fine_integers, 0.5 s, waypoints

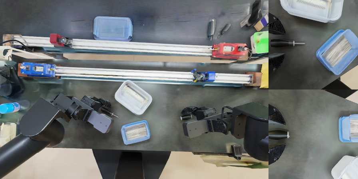R 184 -233 22, -8 33 -94, 97 24 0, 41. L 202 114 34, -15 -30 -94, -90 44 0, 43. Camera 289 -19 861, 1 1 -100, 3 -100 -1
18416,-23262,2203,-17620,-22446,-3160,4128,20223,11423,3403,14966,-24123,2573,4252

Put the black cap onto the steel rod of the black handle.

18378,-23158,1790,-17654,-22392,-3177,4046,20269,11334,1978,14969,-24133,2580,4179
